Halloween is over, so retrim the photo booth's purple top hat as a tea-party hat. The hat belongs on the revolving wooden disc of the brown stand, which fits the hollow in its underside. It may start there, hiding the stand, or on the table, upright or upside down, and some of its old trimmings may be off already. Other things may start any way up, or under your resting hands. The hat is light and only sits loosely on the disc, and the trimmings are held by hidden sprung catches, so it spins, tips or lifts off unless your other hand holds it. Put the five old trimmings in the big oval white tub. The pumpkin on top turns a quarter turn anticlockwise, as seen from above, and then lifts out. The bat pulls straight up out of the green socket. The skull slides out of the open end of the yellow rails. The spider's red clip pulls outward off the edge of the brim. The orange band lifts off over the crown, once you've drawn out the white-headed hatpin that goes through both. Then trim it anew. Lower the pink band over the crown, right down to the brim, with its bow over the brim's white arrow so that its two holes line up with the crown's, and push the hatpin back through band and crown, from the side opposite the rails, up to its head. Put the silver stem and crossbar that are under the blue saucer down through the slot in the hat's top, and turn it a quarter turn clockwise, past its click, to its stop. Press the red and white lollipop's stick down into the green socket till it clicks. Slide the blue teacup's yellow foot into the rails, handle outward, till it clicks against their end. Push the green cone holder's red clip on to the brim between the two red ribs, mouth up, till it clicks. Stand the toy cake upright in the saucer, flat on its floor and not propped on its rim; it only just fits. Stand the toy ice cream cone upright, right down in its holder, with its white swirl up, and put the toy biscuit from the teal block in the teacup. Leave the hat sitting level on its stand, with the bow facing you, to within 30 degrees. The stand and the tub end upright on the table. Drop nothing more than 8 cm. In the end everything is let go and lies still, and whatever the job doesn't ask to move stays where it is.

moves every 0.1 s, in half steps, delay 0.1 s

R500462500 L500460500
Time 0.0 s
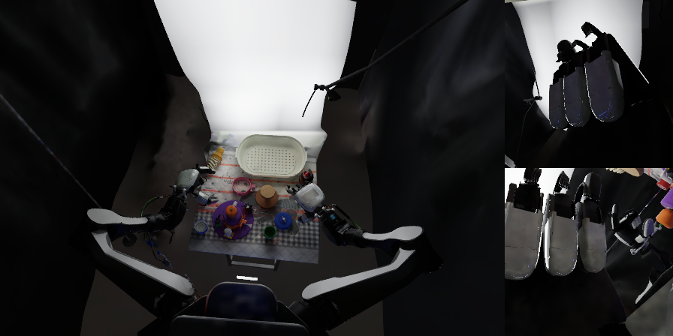C559 R542764370437577511536541416093 L460757387589541519486486598094

R499428499 L500420500
R523406503504500496500 L492388500510506502500
R547408505507500490500 L480380503521510504500
R572440502506496483500 L475410500524512510500
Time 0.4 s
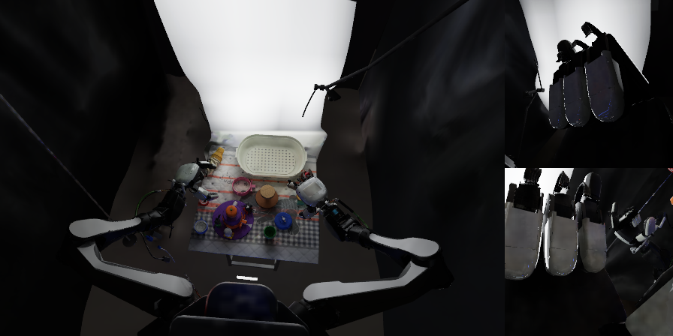C559 R542751370437577510537541416093 L461744386589542516490483598094

R583466499506494480500 L475438497523512512500
R589486500506494477500 L477458494518512513500
R586492491500490477500 L479470490517514514500
R581494482497486477500 L477472488518516516500
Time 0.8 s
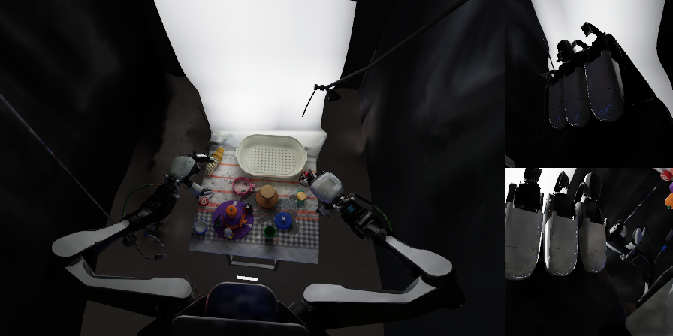C559 R555745369445583508545538419093 L459733385588547513503469595094

R581496482496486476500 L476478490517514517500
R578496477492486477500 L475484488515514519500
R575496471489486477500 L475488483514516520500
R568496472489488477500 L476492484513516519500
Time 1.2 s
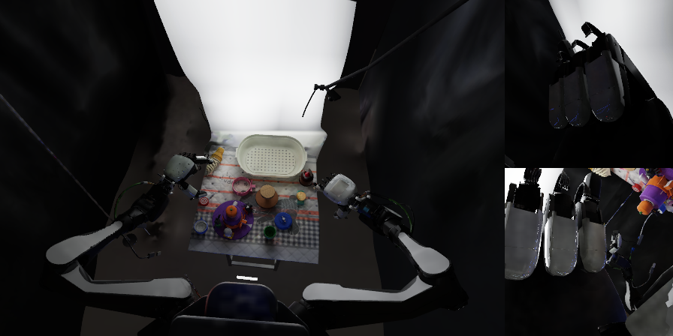C559 R567745365454589499556529422093 L457730382584554508516461591094

R565492470487492479500 L473498481508516520500
R565488467486492480500 L471502478507516521500
R567488465485494479500 L471504478507514521500
R544492482492496486500 L461510471505516526500
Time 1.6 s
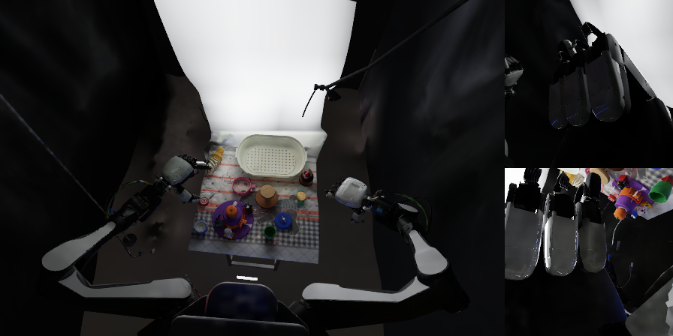C559 R581744357468594486565511425093 L453730376576565500535459584094

R517496495497498494500 L454518461503520531500
L442524461500520537500
L442520470498514533500
L451514481500508525500
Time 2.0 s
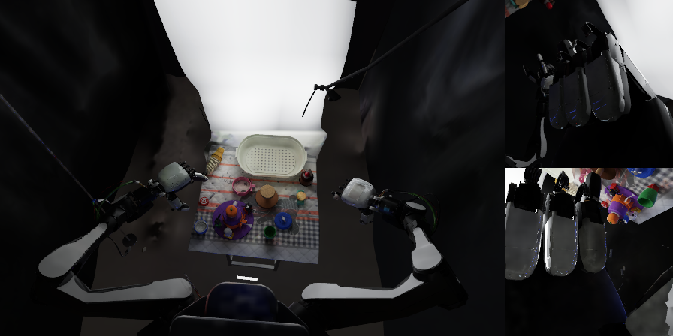C559 R585742356472595484566507425093 L446734368561579490555468577094

L458510485498504518500
L465508487498502516500
L469506488498502513500
L473506490497502511500
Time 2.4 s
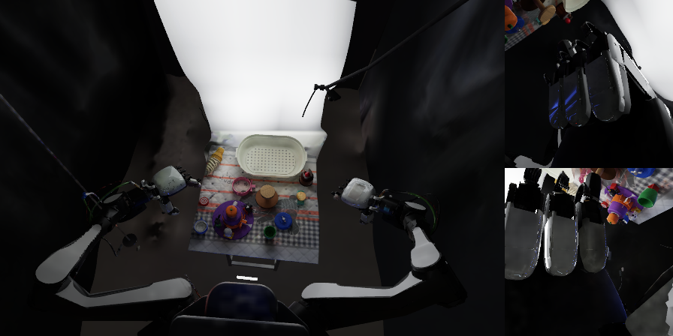C559 R585742356472595484566507425093 L439737365550586487561475575094

L477504491498500510500
L480504494500500508500
L482504493499500507500
L482504493499502507500
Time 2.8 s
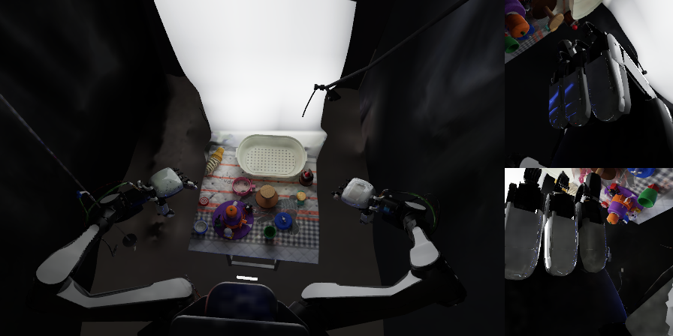C559 R585742356472595484566507425093 L436738364545588486563479575094

L482504493499502507500
L486502497
L490500498
L494500500
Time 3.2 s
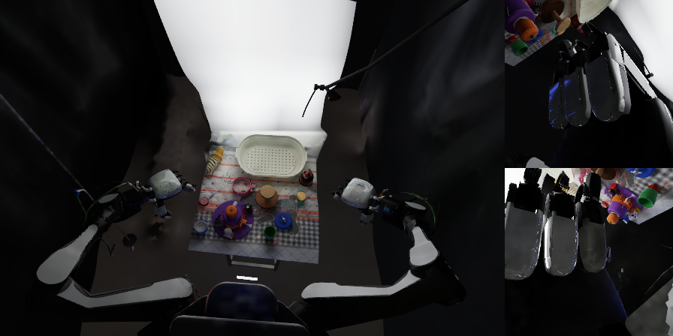C559 R585742356472595484566507425093 L434738362541590484566483574094

L496498501
L496498501
L496498501
L496500501
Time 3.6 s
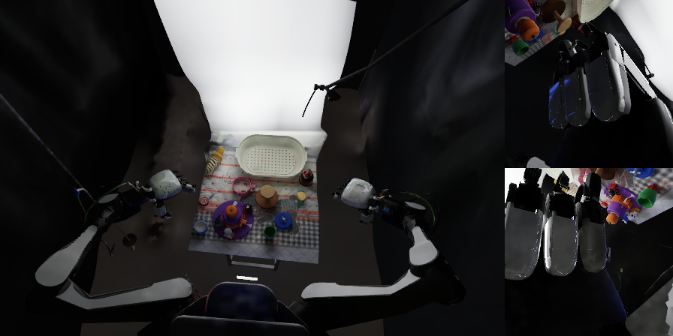C559 R585742356472595484566506425093 L434738362541590484566483573094

L496500501
L496498501
L496498501
L496498501
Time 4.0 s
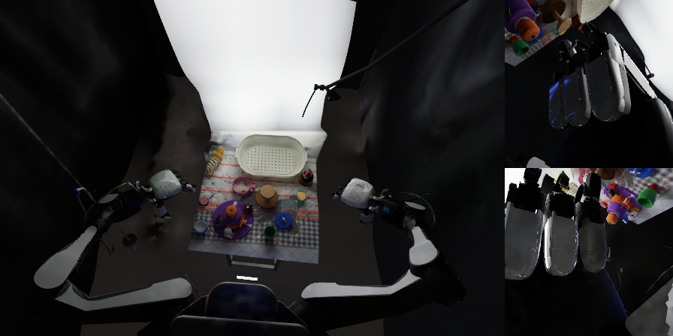C559 R585742356472595484566506425093 L434739362541590484566483573094

L496498501
L496500501
L496500501
L496498501
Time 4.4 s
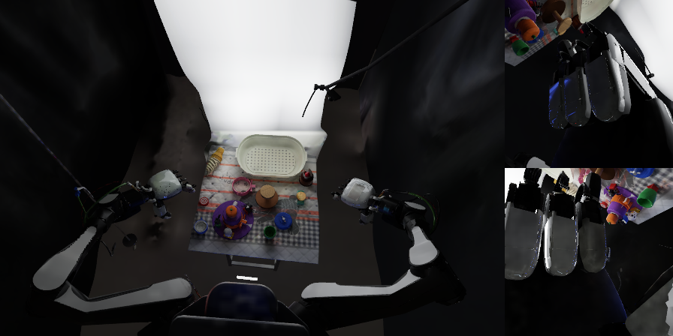C559 R585742356472595484566506425093 L434739362541590484566483573094

hold
L496500501
R496526476483506500500 L496500501
R496526476483506500500 L496498501
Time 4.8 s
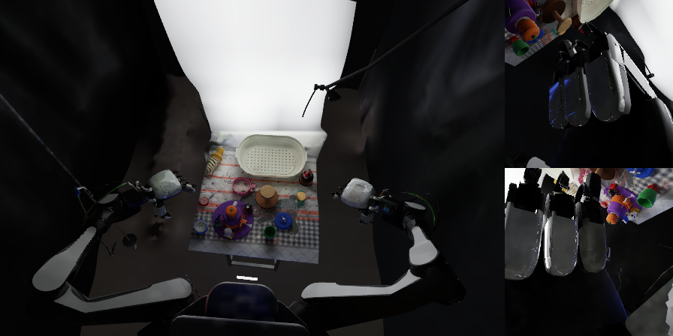C559 R585743355472594483566506425093 L434739362541590484566483573094

R497516486492502500500 L496498501
R499502499
R500500500 L496500501
L496500501
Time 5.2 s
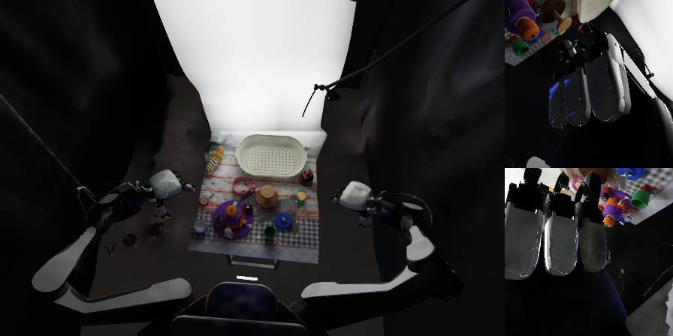C559 R585746353472593478564501424093 L434738362541590484566483573094

L496498501
hold
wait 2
L496500501
L496500501
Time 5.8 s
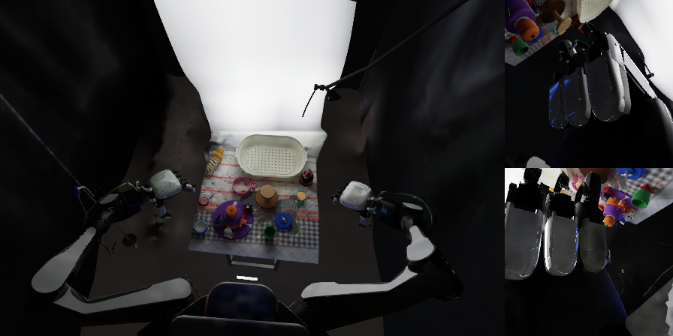C559 R585746353472593478564501423093 L434738362541590484566483573094

hold
L496498501
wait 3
R477506511503502509500
R477506511501502507500
R483506505
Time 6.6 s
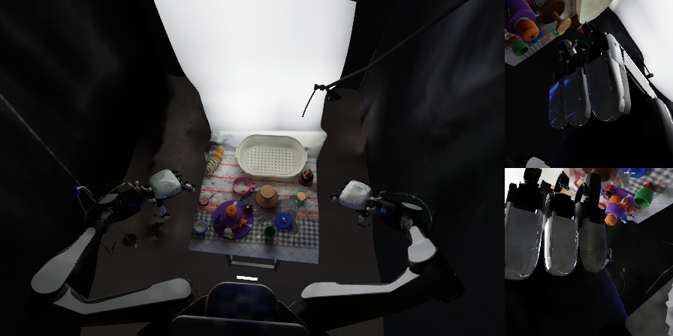C559 R583746354470593479564504423093 L434738362541590484565483574094

R494504500
hold
hold
hold
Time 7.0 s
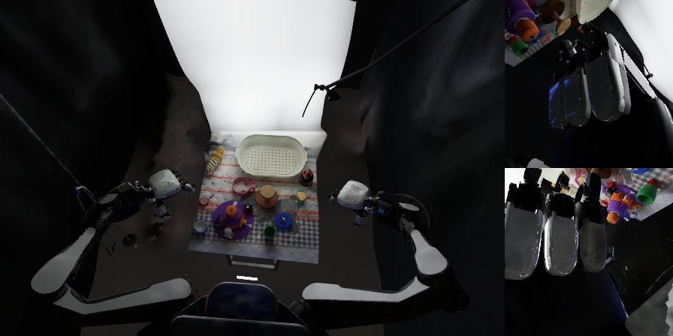C559 R582746354468592479564504423093 L433738362541590484565483574094

hold
hold
hold
hold
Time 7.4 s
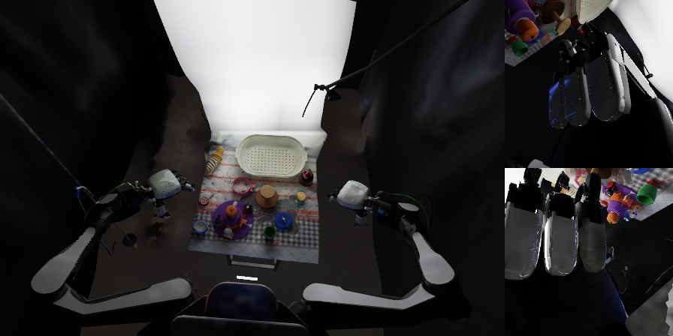C559 R582746355468592478564504423093 L433738362541590484565483574094

hold
hold
hold
hold
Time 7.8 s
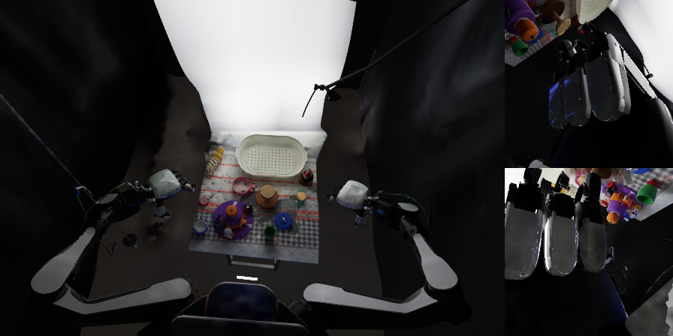C559 R582746355468592478564504423093 L433738362541590484565483574094

hold
R474512511497500503500
R449524519493500507500
R430528532494498508500
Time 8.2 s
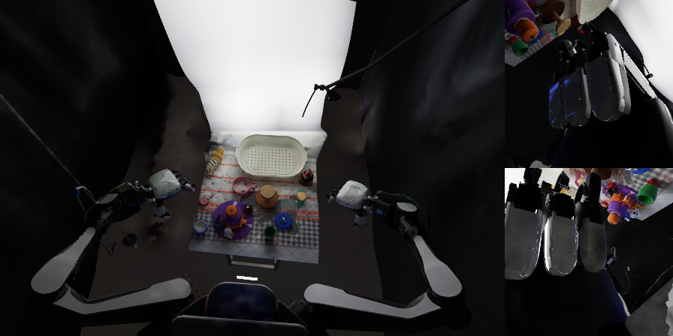C559 R580748355466591476562502421093 L433738362541590484565483574094

R423524533497494508500
R421520525494494511500
R421518519494494511500
R421514516496492510500
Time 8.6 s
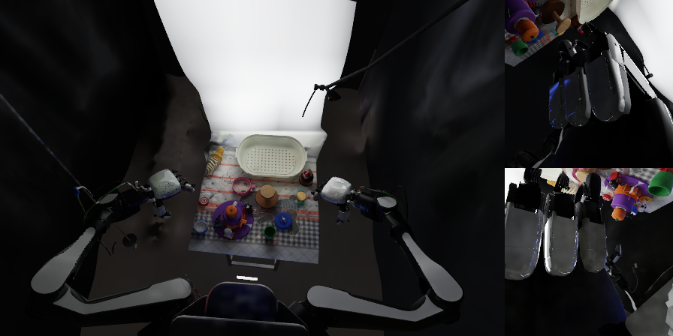C559 R567752360460587472563503422093 L433738362541590484565483574094

R416512512494490508500
R416512512494490508500
R418512510496490507500
R418512508496492507500
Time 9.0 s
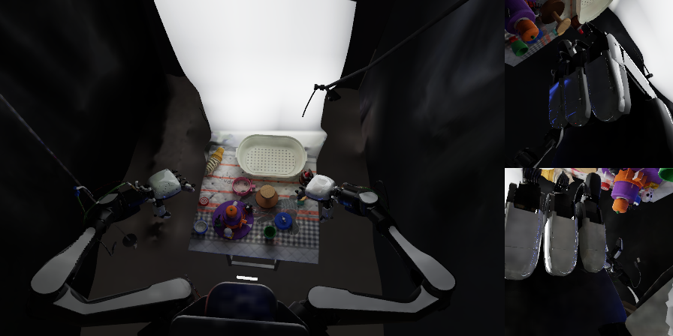C559 R552754362457584466566504425093 L433738362541590484565483574094

R416512506497492506500
R418514505496494504500
R417516503496494501500
R418516505497494503500
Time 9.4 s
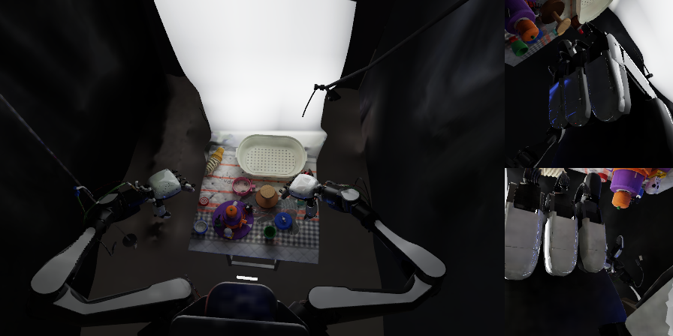C559 R538757364455581462568504427093 L433738362541590484565483574094

R418520505497498503500
R418524505494502503500
R419524503493504501500
R418526502494508503500
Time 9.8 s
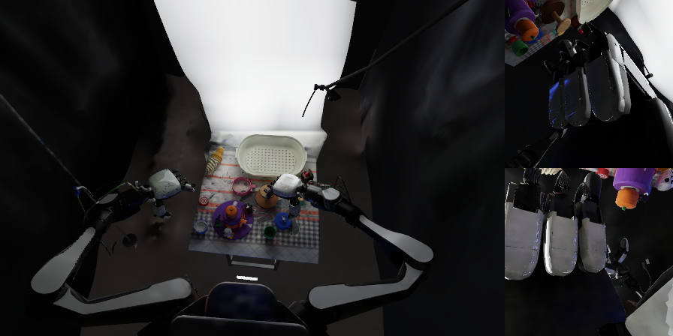C559 R523760366453579461567503426093 L433738362541590484565483574094

R419526503494510503500
R419528501490512504500
R419526503493512507500
R418522502491514508500
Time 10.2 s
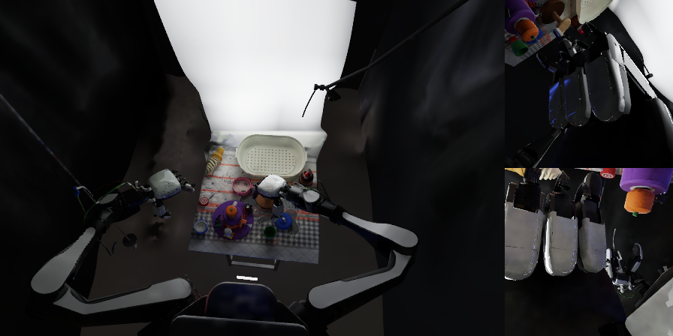C559 R509765367447576461560501420093 L433738362541590484565483574094

R424518499491514508500
R448514498497508506500
R459510498499506504500
R465506498500504503500
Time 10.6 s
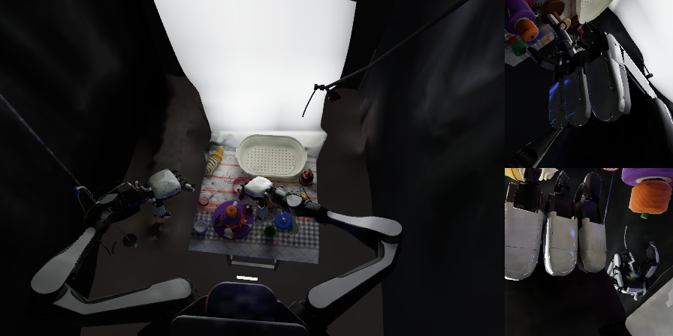C559 R496767367440570461554500416093 L433738362541590484565483574094

R466502497499504504500
R470502495499504504500
R473502495
R479502496499502501500
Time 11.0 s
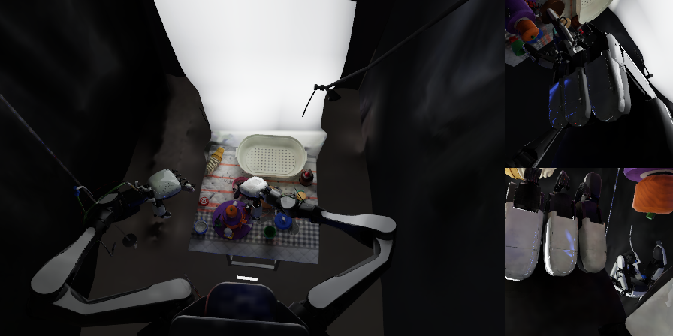C559 R491767367437568464550500414093 L433738362541590484565483574094

R482500496
R483502497499502504500
R483502497
R486502500
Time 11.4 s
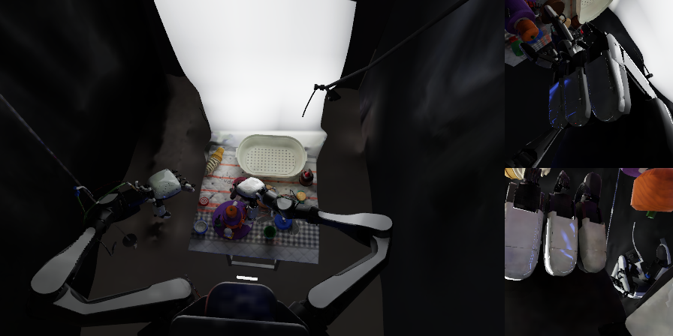C559 R487767367434566464549500413093 L433738362541590484565483574094

R493502499
R496502499
hold
hold
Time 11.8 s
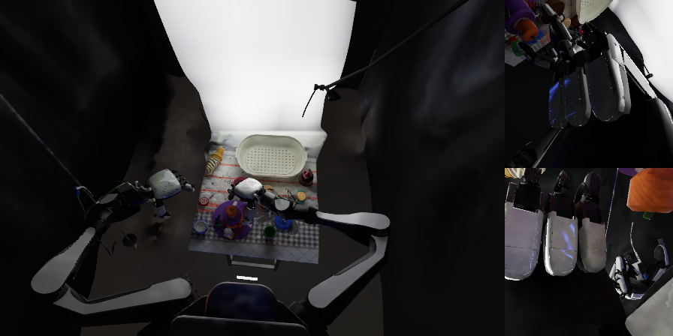C559 R486768366435566463549501413093 L433738362541590484565483574094

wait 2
R490510496499502501500
R480520491
R476524487
R476524484
R478520486
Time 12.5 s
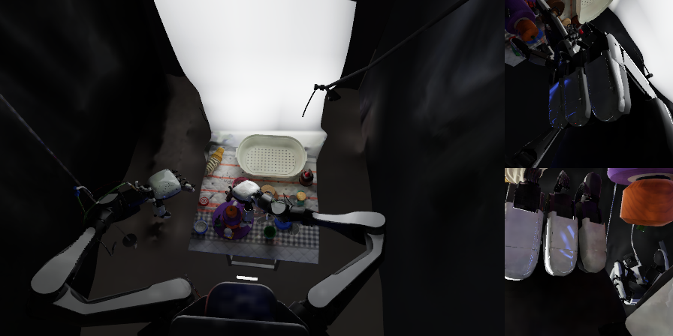C559 R483771365434566464548500412093 L433738362541590484565483574094

R480520488
R487512493500500500460
R494506497500500500460
R499502501500500500460
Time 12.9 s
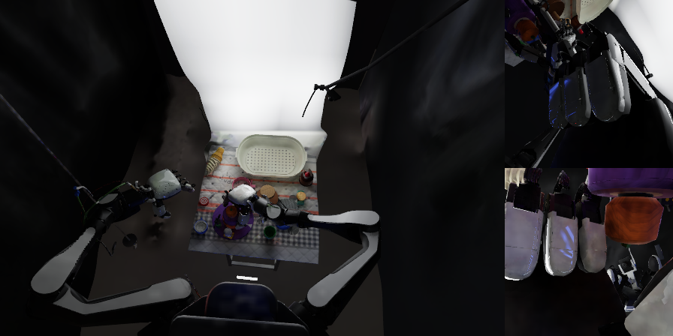C559 R480774363434566463549500413078 L433738362541590484565483574094

R501500501500500500460
R501500501500500500460
R501500501500500500460
R501490501
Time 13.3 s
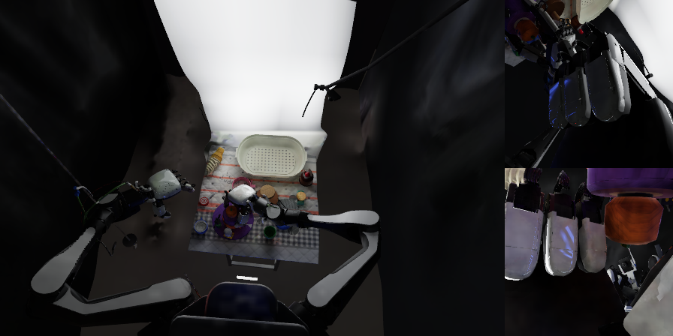C559 R479774363434565463549500413071 L433738362541590484565483574094

R501480501
R501472501
R499464501
R496472501
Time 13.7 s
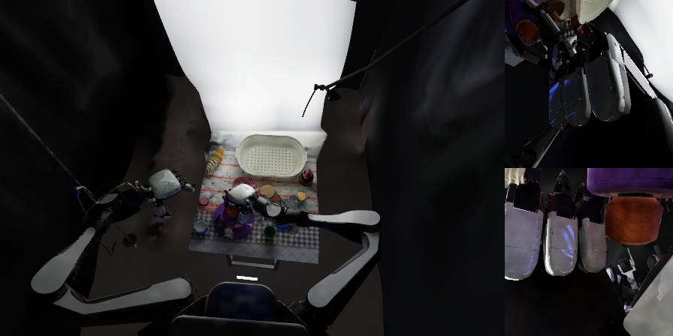C559 R480772363435567463549500413071 L433738362541590484565483574094

R496484499
R499492499
R499494499
R497494500
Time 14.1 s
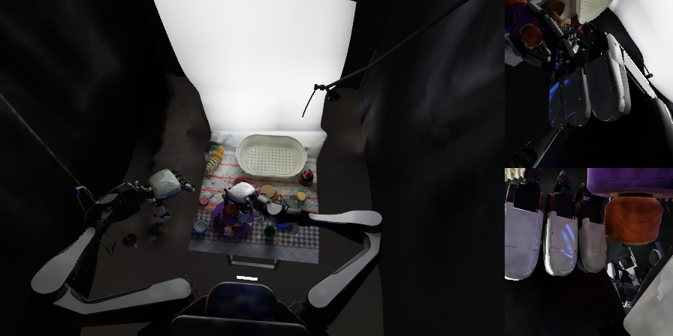C559 R480770363435566463549500413071 L433738362541590484565483574094

R497494500
R497494500
R497494500
R497494500
R497494500
R497496500
R497496500
R499496499
R499472499499504501490
R499450499500506503490
R497432500500510506490
R500432500500510506490
R510440504499510504490
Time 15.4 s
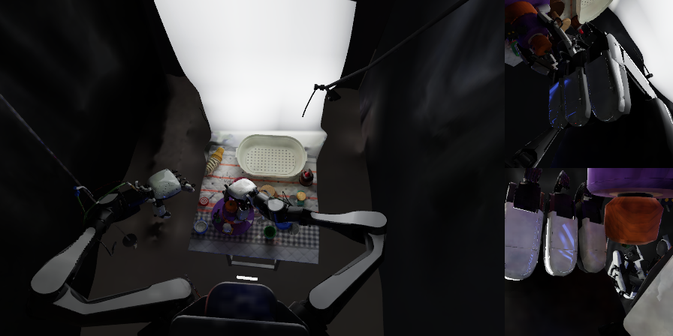C559 R480761363433566467544500410071 L433738362541590484565483574094

R518450510500512503490
R532464522500516503490
R544474530500518503490
R556486537501522501490
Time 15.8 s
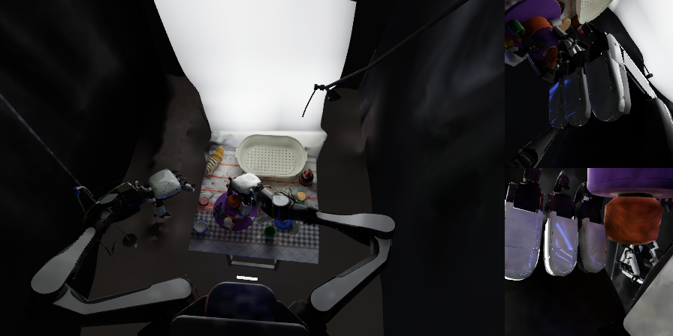C559 R484754365429564472537500407071 L433738362541590484565483574094

R565492543501524501490
R567496543501524499490
R569498545501524499490
R569496545501524501490
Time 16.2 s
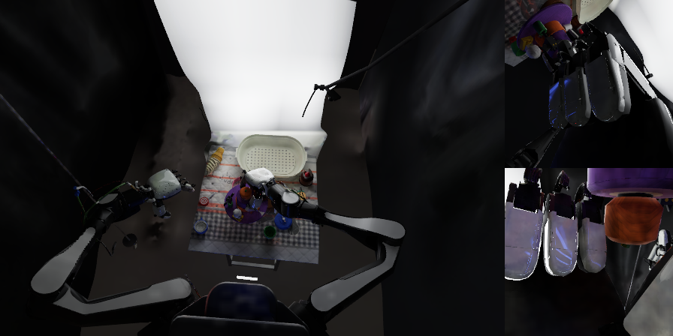C559 R495752372425564483523500403071 L433738362541590484565483574094

R566498545501522501490
R548498532501516499490
R539498526501514499490
R534496523500512500490
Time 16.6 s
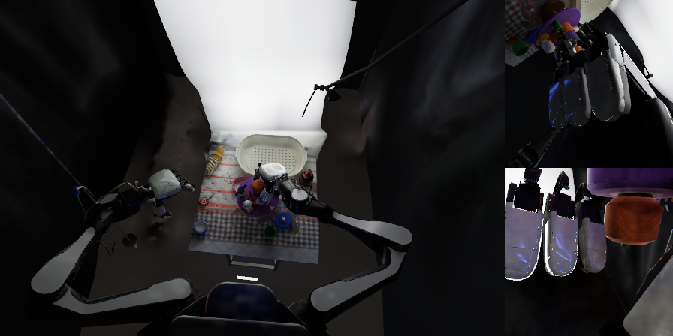C559 R506753379424565493509500400071 L433738362541590484565483574094

R531496523501510501490
R528496520501510501490
R522496514500508500490
R517500511
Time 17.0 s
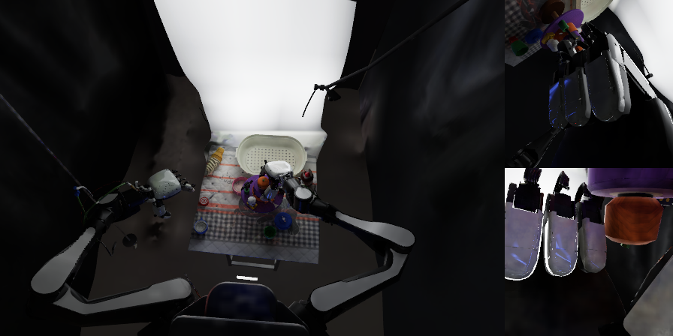C559 R510752382424564497504500400071 L433738362541590484565483574094

R514500511501504501490
R514500511501506501490
R517502511
R515502513501506499490
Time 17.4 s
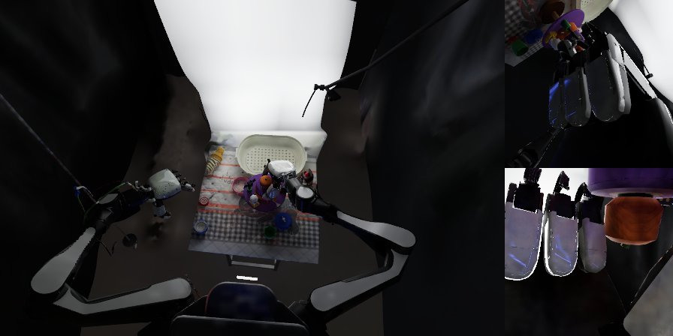C559 R512753384423564499501500400071 L433738362541590484565483574094

R514502511
R510500507
R503498503
R501496501
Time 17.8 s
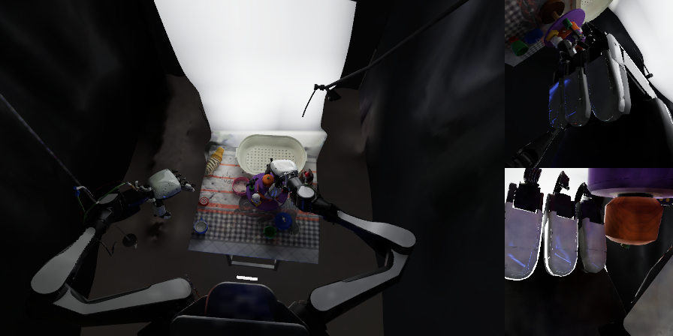C559 R514754385424565501498500400071 L433738362541590484565483574094

R501496501
R500496503
R500496503
hold
R500496503
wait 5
R503508500
R504514501500500503490
R504520501
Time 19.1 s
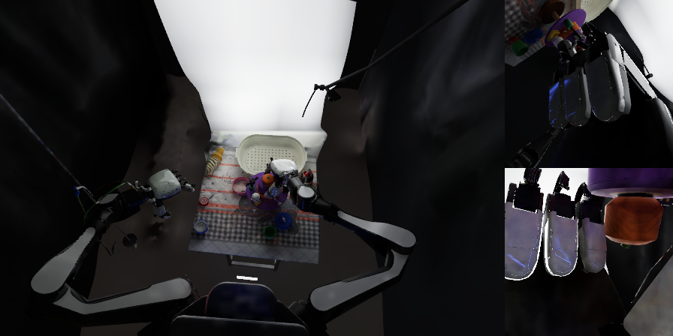C559 R514754386423564502498500400071 L433738362541590484565483574094

R504520501
R503518500
R501516499
R501516499
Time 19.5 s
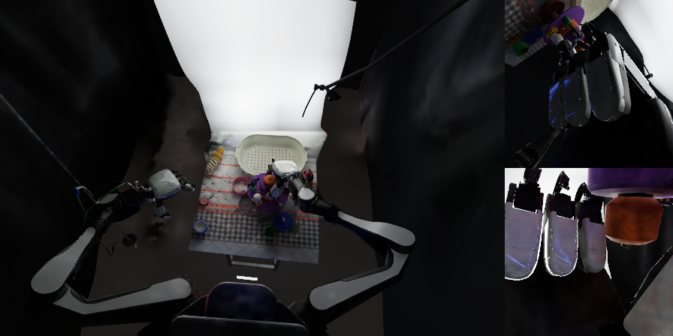C559 R516757386423563502498500400071 L433738362541590484565483574094

R500518500
R500512500
R500506500
R501504499
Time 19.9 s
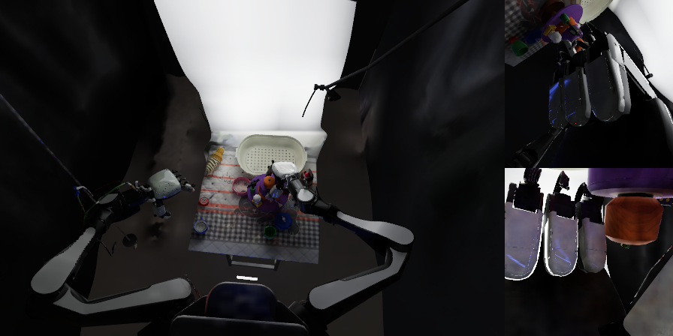C559 R516758386423563502498501400071 L433738362541590484565483574094

R501504499
R501504499
R501504499
R501504499
R501504499
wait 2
R499502499500516500490 L537490512500502486500
R499502499500530500490 L573480523503506472500
R499502499500538497490 L604470535505508459494
R497502497500538497490 L616466541503508455494
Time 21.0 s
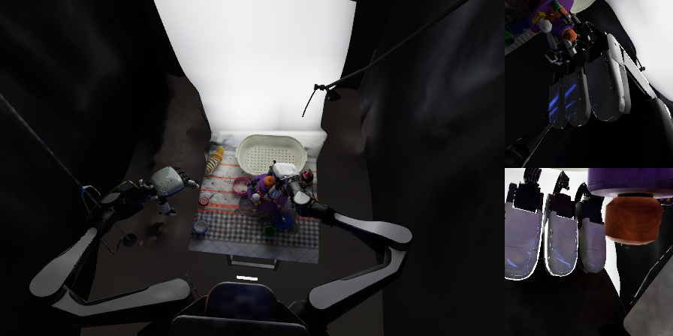C559 R516759386423563512485500401071 L440735365552584485563474573094

R494502497500538497490 L617466542499502450479
R496502499499538499490 L616470544496498450481
R496502499500538500490 L614478545488494448468
R496502499501536499490 L614484551485490445478
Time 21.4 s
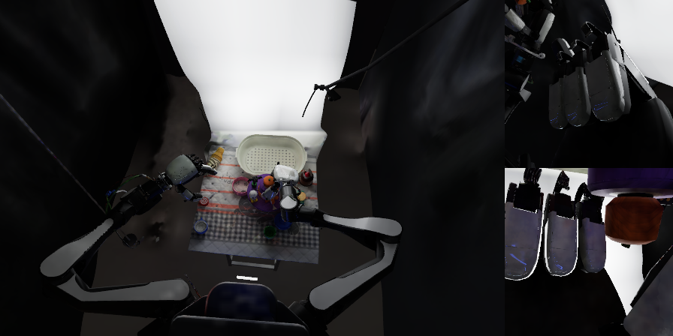C559 R516759386429563531460500409071 L460727375577563489548454574073

R494502497500522497490 L605502556476482447467
R496502499499508499490 L598520555471478450477
L587546549464476457486
L582564543458474463495
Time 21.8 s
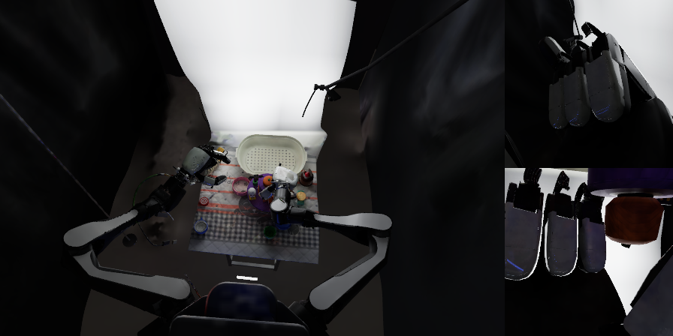C559 R515758386434563541448501415071 L476726388595532498518453586039

L575586530454474473500
L571598518454476478500
L561598502456480484500
L552594493459484490500
